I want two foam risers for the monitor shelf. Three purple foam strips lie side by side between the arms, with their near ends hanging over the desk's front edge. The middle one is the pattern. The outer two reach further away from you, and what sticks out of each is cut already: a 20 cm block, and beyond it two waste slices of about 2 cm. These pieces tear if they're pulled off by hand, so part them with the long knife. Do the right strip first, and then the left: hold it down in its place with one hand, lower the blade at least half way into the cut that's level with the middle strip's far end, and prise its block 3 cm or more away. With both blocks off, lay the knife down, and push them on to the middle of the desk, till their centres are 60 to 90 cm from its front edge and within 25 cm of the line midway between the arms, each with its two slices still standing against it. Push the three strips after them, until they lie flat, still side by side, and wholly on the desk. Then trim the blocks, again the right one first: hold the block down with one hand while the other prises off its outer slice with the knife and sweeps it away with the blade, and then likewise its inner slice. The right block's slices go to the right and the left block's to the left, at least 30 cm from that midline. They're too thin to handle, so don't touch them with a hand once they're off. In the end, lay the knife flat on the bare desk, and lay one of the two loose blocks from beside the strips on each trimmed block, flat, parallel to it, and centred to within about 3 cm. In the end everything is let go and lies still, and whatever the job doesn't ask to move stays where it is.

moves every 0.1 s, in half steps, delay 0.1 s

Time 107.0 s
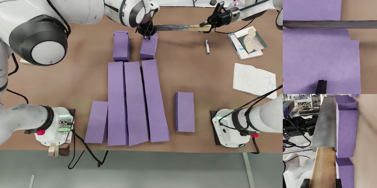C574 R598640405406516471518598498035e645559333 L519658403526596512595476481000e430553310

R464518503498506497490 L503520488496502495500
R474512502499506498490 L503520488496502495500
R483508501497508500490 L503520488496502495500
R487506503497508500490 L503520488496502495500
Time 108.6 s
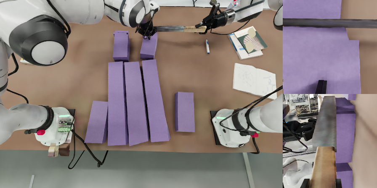C574 R594642405405518473519598497035e642559333 L519658403526596512595476481000e430553310

L503520488496502495500
L503520488496502495500
L503520488496502495500
L503520488496502495500
R492512503 L503520488496502495500
R485522507497500502490 L503520488496502495500
R481540507495498504490 L503520488496502495500
R476556508495498506490 L503520488496502495500
R482572509496498508490 L503520488496502495500
R484578512499496511490 L503520488496502495500
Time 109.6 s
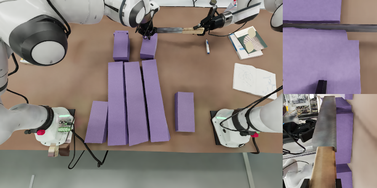C574 R591646405405516473518598494035e642562334 L519658403526596512595476481000e430553310

R493560513502496509490 L503520488496502495500
R497540512503496508490 L503520488496502495500
R501520512505496506490 L503520488496502495500
R506510511504496505490 L503520488496502495500
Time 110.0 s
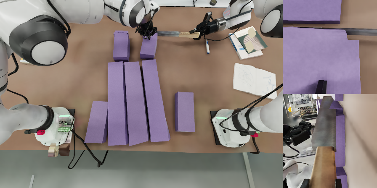C574 R589653405405514473516598493035e641567336 L519658403526596512595476481000e430553310

R508512514512494503490 L503520488496502495500
R509518515520492503490 L503520488496502495500
R512522516531490501490 L503520488496502495500
R512526516538490501490 L503520488496502495500
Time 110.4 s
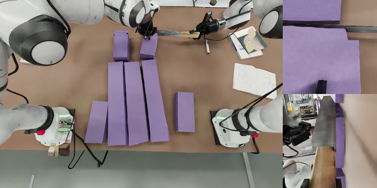C574 R590654407405515473516599498035e642569336 L519658403526596512595476481000e430553310

R513528513543488500490 L503520488496502495500
R514528512545488496490 L503520488496502495500
R513528510545486496490 L503520488496502495500
R512528509545486493490 L503520488496502495500
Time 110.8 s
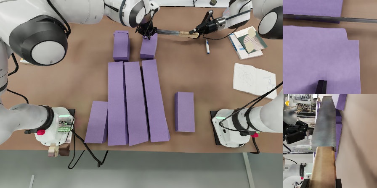C574 R591656409405519475515598515035e642569336 L519658403526596512595476481000e430553310

R511524507544486491490 L503520488496502495500
R509522505545486490490 L503520488496502495500
R508518504544486489490 L503520488496502495500
R508512504546488487490 L503520488496502495500
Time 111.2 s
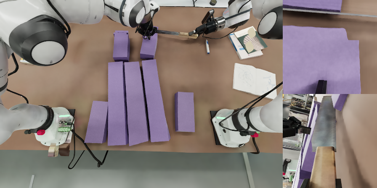C574 R592661412406526478516591537035e641569336 L519658403526596512595476481000e430553310

R509508498541488488490 L503520488496502495500
R508504494539490488490 L503520488496502495500
R509500485527490489490 L503520488496502495500
R509498483517492492490 L503520488496502495500
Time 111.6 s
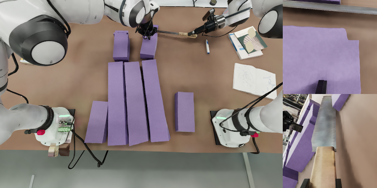C574 R592663414407533482519583553035e639567336 L520658403526596512595476481000e430553310

R508496481509492493490 L503520488496502495500
R508496481506492495490 L503520488496502495500
R508498481506492495490 L503520488496502495500
R507498482506492495490 L503520488496502495500
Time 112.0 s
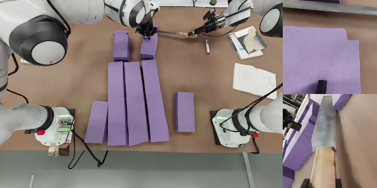C574 R592663414408534482519581555035e639565335 L520658403526596512595476481000e430553310

R506496485504494495490 L503520488496502495500
R503496490 L503520488496502495500
R501498494 L503520488496502495500
L503520488496502495500
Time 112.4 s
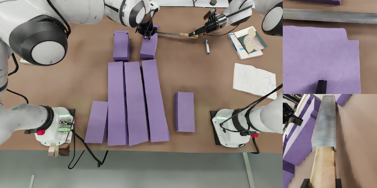C574 R593662412409536480519580557035e639563335 L520658403526596512595476481000e430553310

L503520488496502495500
R500504500 L503520488496502495500
R501504502 L503520488496502495500
R501504502 L503520488496502495500
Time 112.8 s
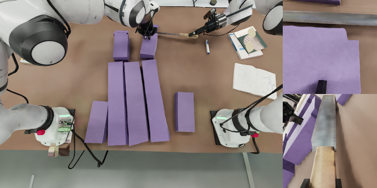C574 R593662412409536480519580557035e638563334 L520658403527596512595476481000e430553310

R501504502 L503520488496502495500
R501504502 L503520488496502495500
R501504502 L503520488496502495500
R501504502 L503520488496502495500
R501504502 L503520488496502495500
R501504502 L503520488496502495500
R501504502 L503520488496502495500
R501504502 L503520488496502495500
R501504502 L503520488496502495500
R500504503 L503520488496502495500
L503520488496502495500
L503520488496502495500
L503520488496502495500
R495504494503506500490 L503520488496502495500
R491504485504510499490 L503520488496502495500
R486504475508516497490 L503520488496502495500
R481496469509522495490 L503520488496502495500
R478484469509526498490 L503520488496502495500
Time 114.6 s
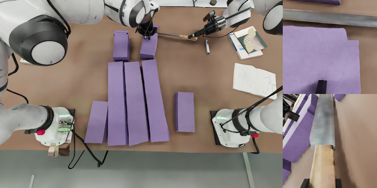C574 R592666409409538483522578558035e637560333 L520658403527596512595476481000e430553310

R479476466508526497490 L503520488496502495500
R477474464506528498490 L503520488496502495500
R477474464504528499490 L503520488496502495500
R477476464506528501490 L503520488496502495500
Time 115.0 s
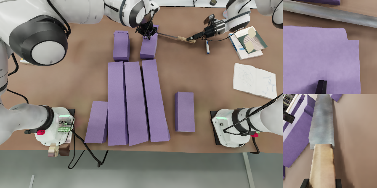C574 R589666405409540493529576558035e634552330 L520658403527596512595476481000e430553310

R477476464504528502490 L503520488496502495500
R477476467504528502490 L503520488496502495500
R476476468504526502490 L503520488496502495500
R472474471504526502490 L503520488496502495500
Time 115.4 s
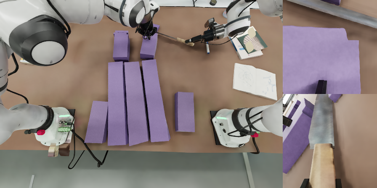C574 R587666400409541502535576555035e632545326 L520658403527596512595476481000e430553310

R471474472506526501490 L503520488496502495500
R471474472506526501490 L503520488496502495500
R470474470506526501490 L503520488496502495500
R470474470503526500490 L503520488496502495500
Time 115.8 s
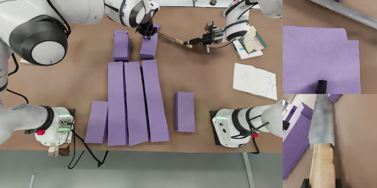C574 R583667397410542512541575552035e630540323 L520658403527596512595476481000e430553310

R471472472503526500490 L503520488496502495500
R472472474503526500490 L503520488496502495500
R472472474506526501490 L503520488496502495500
R472474474506524501490 L503520488496502495500
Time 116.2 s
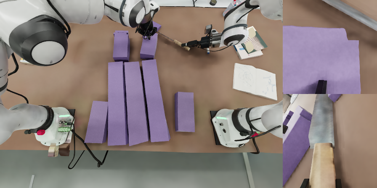C574 R579667393412542521547574548035e628536320 L520658403527596512595476481000e430553310

R470474475504524499490 L503520488496502495500
R472474476504524499490 L503520488496502495500
R470472478504524499490 L502520486496502495500
R472472476504524499490 L502520486496502495500
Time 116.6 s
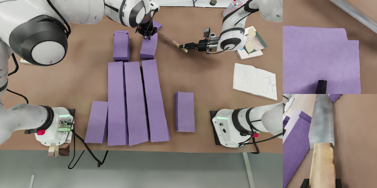C574 R575667390415543530552573545035e626533317 L520658403527596512595476481000e430553310

R472472476504524499490 L502520486496502495500
R473472478504524499490 L502520486496502495500
R474472480503524500490 L502520486496502495500
R473472481503522500490 L502520486496502495500
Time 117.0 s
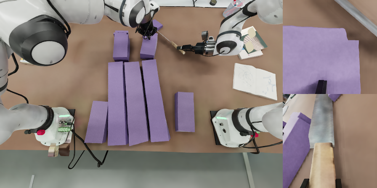C574 R572668388418543537556572540035e623530314 L520658403527596512595476481000e430553310

R473472481504522499490 L502520486496502495500
R474472482504522499490 L502520486496502495500
R474472482504522499490 L502520486496502495500
R474472482504522499490 L500520487496502495500
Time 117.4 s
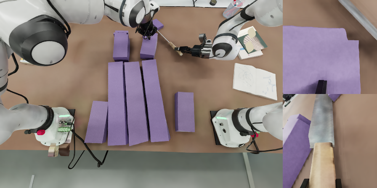C574 R567668386422544545560571536035e621529312 L520658403527596512595476481000e430553310

R474472482504522499490 L502520486496502495500
R472472484504522499490 L502520486496502495500
R473472485504522499490 L500520487496502495500
R498470497503520500490 L500520487496502495500
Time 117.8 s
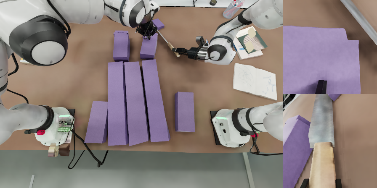C574 R563668384428544553565570530035e618528310 L520658403527596512595476481000e430553310

R522468508503518500490 L502520486496502495500
R549468520503518500490 L500520487496502495500
R565468528503520500490 L500520487496502495500
R572468531503520500490 L500520487496502495500
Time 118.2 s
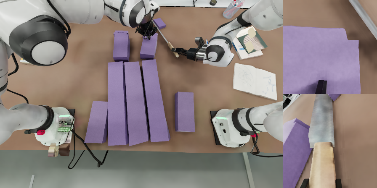C574 R564668385431545556566570527035e617527309 L520658403527596512595476481000e430553310

R574468531501520502490 L500520487496502495500
R572466528501520502490 L500520487496502495500
R568466526502520503490 L502520486496502495500
R567466524502520503490 L500520487496502495500
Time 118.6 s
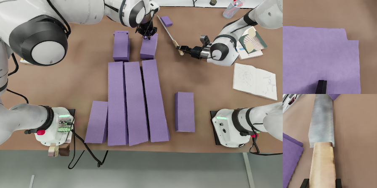C574 R575668390436546562570568522035e620527310 L520658403527596512595476481000e430553310

R566464523501520504490 L500520487496502495500
R566464523501520504490 L500520487496502495500
R567464521501520504490 L500520487496502495500
R569464520502520506490 L500520487496502495500
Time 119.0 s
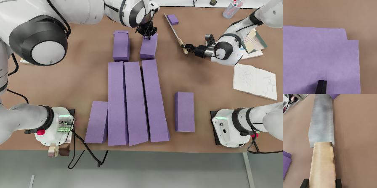C574 R584668394440546565572568517035e622527310 L520658403527596512595476481000e430553310

R569462520502520506490 L500520487496502495500
R567462519502520506490 L500520487496502495500
R567462519502520506490 L500520487496502495500
R568462516504520505490 L500520487496502495500
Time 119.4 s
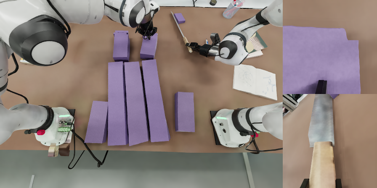C574 R594668397445547569573568512035e625526311 L520658403527596512595476481000e430553310

R567462514504520505490 L500520487496502495500
R560462512504518505490 L500520487496502495500
R554462511504518505490 L500520487496502495500
R550460509505516506490 L500520487496502495500
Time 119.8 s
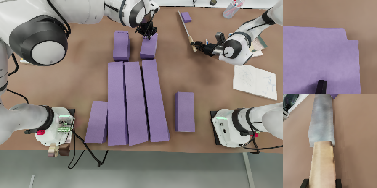C574 R603668399450548572574567508035e627526311 L520658403527596512595476481000e430553310

R547460509505516506490 L500520487496502495500
R533462507505512506490 L500520487496502495500
R521462504505510506490 L500520487496502495500
R508462501505508506490 L500520487496502495500
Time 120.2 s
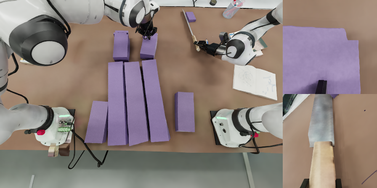C574 R608668400453548574574567505035e628526311 L520658403527596512595476481000e430553310

R503462500505508506490 L500520487496502495500
R503462500505506506490 L500520487496502495500
R503462500505506506490 L500520487496502495500
R501464502505506506490 L500520487496502495500
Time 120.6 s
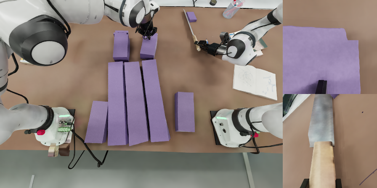C574 R609667400453547574574567504035e629525310 L520658403527596512595476481000e430553310

R501470502504504505490 L500520487496502495500
R497480500 L500520487496502495500
R496492501 L500520487496502495500
R496502501 L500520487496502495500
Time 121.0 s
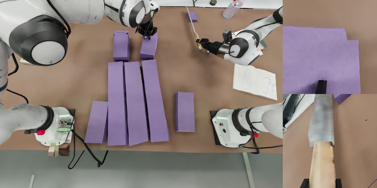C574 R609662400454545576573569504035e630523308 L520658403527596512595476480000e430553310

R497508502 L500520487496502495500
R497510502 L500520487496502495500
R500510503 L500520487496502495500
R500510503 L500520487496502495500
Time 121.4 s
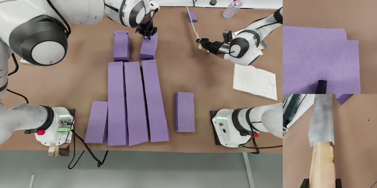C574 R609662400453545576572569504035e630523307 L520658403527596512595476480000e430553310

R501510504 L500520487496502495500
R501510504 L500520487496502495500
R501510504 L500520487496502495500
R501510504 L500520487496502495500
R501508504 L500520487496502495500
R501506504 L500520487496502495500
R501502507 L500520487496502495500
R501500507 L500520487496502495500
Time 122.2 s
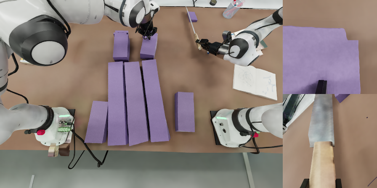C574 R609663399453545576572569503035e630523308 L520658403527596512595476480000e430553310

R502500506 L500520487496502495500
L500520487496502495500
L500520487496502495500
L500520487496502495500
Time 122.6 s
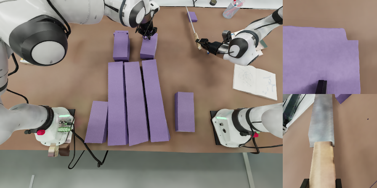C574 R609663400453545576572569504035e630523308 L520658403527596512595476480000e430553310

L500520487496502495500
L500520487496502495500
L500520487496502495500
R492490496494498499490 L500520487496502495500
R481478492492494499490 L500520487495502496500
R469464489484490499490 L500520487495502496500
R452446484480486500490 L500520487495502496500
R437412481483486501490 L500520487495502496500
R431384480488490501490 L500520487495502496500
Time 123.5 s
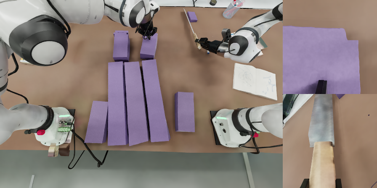C574 R606661400451551571573569501035e629521305 L520658403527596512595476480000e430553310

R432370477493492501490 L500520487495502496500
R435366472496494501490 L500520487495502496500
R453390463497492502490 L500520487495502496500
R473416455496490505490 L500520487495502496500
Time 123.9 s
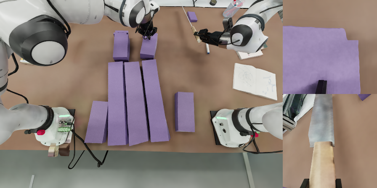C574 R597645402450551570573569501035e629515296 L520658403527596512595476480000e430553310

R503446439493478511490 L500520487495502496500
R527466431491470517490 L500520487495502496500
R548472428487460525490 L500520487495502496500
R561470428486456531490 L500520487495502496500
